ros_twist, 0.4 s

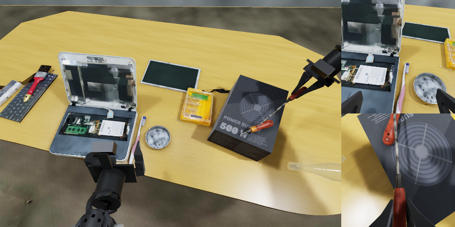R 605 -298 163, -33 50 -80, 84 54 -1, 15. L 440 234 152, 92 -2 -39, -1 -100 4, 89. Camera 274 111 627, 49 -2 -87, -1 -100 2

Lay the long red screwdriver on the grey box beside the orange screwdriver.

right_twist: {linear: {x: 0.033, y: 0.104, z: -0.036}, angular: {x: 0.02, y: 0.01, z: -0.05}}
right_gripper: {position: 0.000}
left_twist: {linear: {x: 0.000, y: 0.000, z: 0.000}, angular: {x: 0.00, y: 0.00, z: 0.00}}
left_gripper: {position: 0.089}
